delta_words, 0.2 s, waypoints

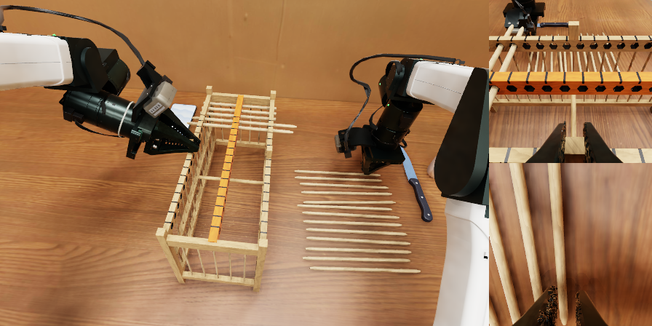R 302 497 423, -1 100 2, 5 -2 100, 14. L -86 336 335, 91 41 -10, -11 0 -99, 12. Camera 523, 1 75 66, 100 -2 0

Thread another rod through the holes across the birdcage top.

R right 10 near 4 tipright 1 close 1 L down 6 away 1 tipnear 1 tipleft 1 close 12
